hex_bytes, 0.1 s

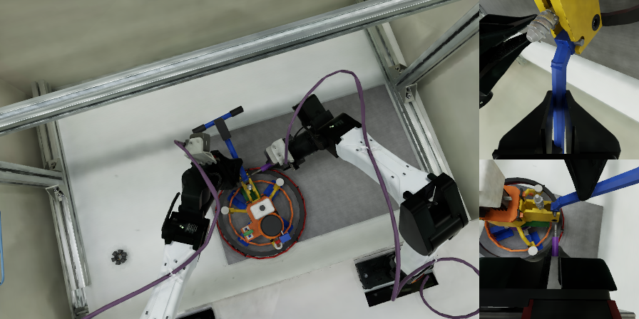R 85 869 154, -76 53 -37, -48 -8 87, 13. L -11 808 151, 38 47 79, -80 60 3, 14. Camera 956, 0 98 19, 100 0 0

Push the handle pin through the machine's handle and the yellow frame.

80980180B800800800FFF800800800800800800FFF
